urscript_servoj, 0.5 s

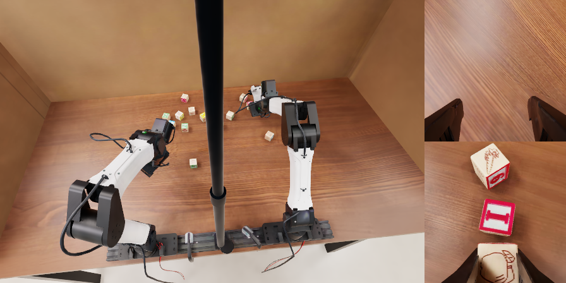R joints -1 133 93 -12 -10 -13, 576 -228 31, 60 17 -78, 26 -97 -1, 29. L joints -19 80 55 -56 -24 -67, 269 232 131, 28 32 -91, 76 -65 0, 59. Camera -166 21 901, 55 -3 -83, -10 -100 -3
servoj([-0.0109, 2.3294, 1.6249, -0.2153, -0.1743, -0.2247]) # right
rq_move(177) # right
servoj([-0.3234, 1.3996, 0.9669, -0.9693, -0.4160, -1.1658]) # left
rq_move(95) # left

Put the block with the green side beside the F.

servoj([0.1611, 1.9690, 1.1525, -0.0411, -0.1433, -0.1836]) # right
rq_move(211) # right
rq_move(93) # left
